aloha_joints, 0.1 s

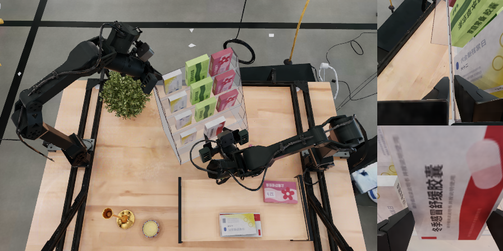R joints 14 101 63 -21 63 58, 67 -61 162, 82 41 -39, 45 -89 0, 64. L joints 41 84 92 -55 19 -1, 195 126 323, 15 -71 -69, -86 -44 27, 3. Camera -291 17 1058, 39 2 -92, 2 -100 -1
[0.712, 1.474, 1.607, -0.960, 0.338, -0.022, 0.04, 0.242, 1.766, 1.094, -0.375, 1.101, 1.017, 0.80]

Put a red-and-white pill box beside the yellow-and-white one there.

[0.712, 1.474, 1.607, -0.960, 0.338, -0.022, 0.00, 0.183, 1.783, 1.080, -0.248, 1.071, 0.911, 0.72]
